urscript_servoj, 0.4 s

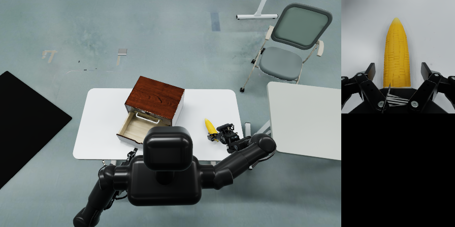R joints 72 -55 -44 94 -78 -17 -5, 367 -332 46, 61 22 -76, 35 -94 0, 84. L joints 43 20 -62 -100 75 3 -29, 242 195 71, 90 -36 -24, 22 -9 97, 0. Camera -156 -23 1313, 47 -1 -88, -2 -100 0
servoj([1.2583, -0.9536, -0.7696, 1.6454, -1.3677, -0.3027, -0.0863]) # right
rq_move(10) # right
servoj([0.7535, 0.3528, -1.0777, -1.7469, 1.3008, 0.0494, -0.5000]) # left
rq_move(255) # left

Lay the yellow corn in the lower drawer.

servoj([1.2083, -0.8612, -0.7428, 1.5478, -1.3298, -0.3062, -0.0649]) # right
rq_move(126) # right
